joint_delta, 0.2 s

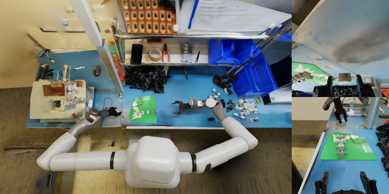R joints 83 68 -117 -87 66 -29 63, 354 -170 99, -8 94 -35, 100 8 0, 69. L joints -78 93 101 -121 107 -37 14, 337 268 44, 36 -42 -84, 61 78 -13, 51. Camera 72 30 1203, 32 1 -95, 3 -100 -1

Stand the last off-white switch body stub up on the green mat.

R500500500500500500500501 L524489478507409517448459
